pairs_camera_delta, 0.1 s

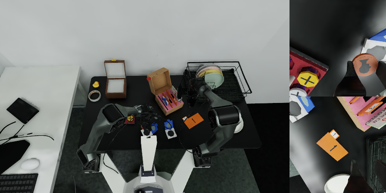R 283 28 1010, 10 43 90, 18 -89 41, 29. L -7 194 1080, -8 55 83, 53 73 -43, 41. Camera 1078, -1 -51 -86

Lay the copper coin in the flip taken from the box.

R: position x=+0 y=+0 z=+0 rotation rx=-0.1 ry=+0.0 rz=-0.1 grip=+1 | L: position x=+11 y=+18 z=-4 rotation rx=-0.8 ry=+1.2 rz=+4.0 grip=-5
